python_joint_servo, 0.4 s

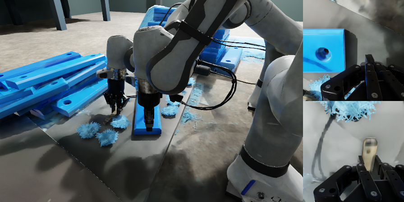R joints 31 57 10 -69 2 132 -59, 597 245 15, -2 20 -98, -100 -9 0, 25. L joints 9 -12 -1 -163 -1 151 -23, 356 322 80, 0 0 -100, -55 83 0, 0. Camera 94 724 501, 45 -72 -54, -85 -53 0
right.servo_j([0.545, 0.996, 0.181, -1.206, 0.031, 2.298, -1.027])
right.gripper.move(0.025)
left.servo_j([0.157, -0.211, -0.012, -2.854, -0.016, 2.638, -0.408])
left.gripper.move(0.000)

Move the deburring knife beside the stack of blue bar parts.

right.servo_j([0.537, 0.890, 0.186, -1.235, 0.036, 2.223, -1.016])
right.gripper.move(0.000)
